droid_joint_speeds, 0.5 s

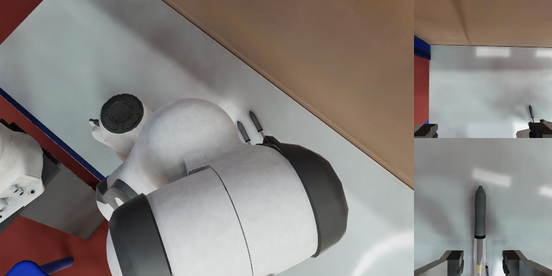R joints 48 26 13 -142 -26 166 116, 190 100 26, 0 -1 -100, 23 -97 1, 35. L joints 1 -38 1 -158 0 121 45, 335 319 312, 1 0 -100, 2 -100 0, 78. Camera 77 -161 1063, 21 17 -96, 64 -77 0

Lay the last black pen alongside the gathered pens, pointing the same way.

[-0.04, 0.01, 0.03, 0.01, -0.06, -0.01, 0.05, 0.54, 0.00, 0.00, 0.00, 0.00, 0.00, 0.00, 0.00, 0.00]
